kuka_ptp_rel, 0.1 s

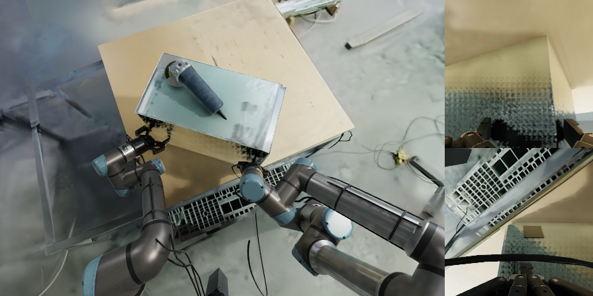R joints 99 -102 135 -134 -115 64, 377 -227 158, 24 -40 -89, 85 53 0, 0. L joints 74 -33 70 -163 -148 49, 772 -17 113, 7 -90 -42, 100 7 0, 88. Camera 306 7 1075, 22 -19 -96, -65 -76 0

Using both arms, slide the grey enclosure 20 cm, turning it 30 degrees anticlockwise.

R: PTP_REL {A1 -0.94, A2 -0.75, A3 0.36, A4 -0.33, A5 0.33, A6 -1.52}
L: PTP_REL {A1 -0.24, A2 -0.38, A3 0.63, A4 -0.95, A5 0.41, A6 -0.89}
